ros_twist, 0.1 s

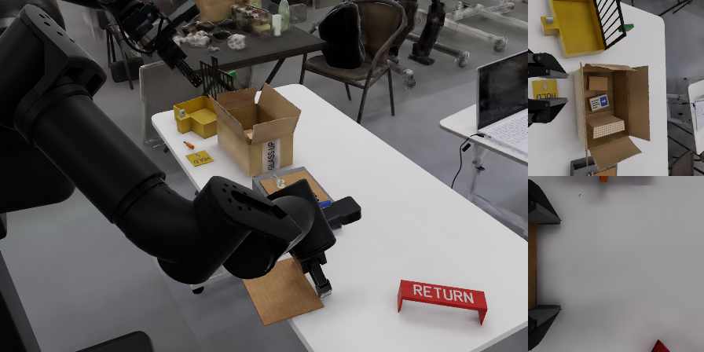R 439 -243 -2, 27 -1 -96, -6 -100 0, 93. L 379 330 243, 57 0 -82, 0 -100 0, 26. Camera 39 -869 761, 34 75 -56, 91 -42 0

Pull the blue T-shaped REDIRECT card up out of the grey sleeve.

right_twist: {linear: {x: 0.007, y: 0.000, z: 0.031}, angular: {x: 0.00, y: 0.00, z: 0.00}}
right_gripper: {position: 0.092}
left_twist: {linear: {x: 0.000, y: 0.000, z: 0.000}, angular: {x: 0.00, y: 0.00, z: 0.00}}
left_gripper: {position: 0.026}
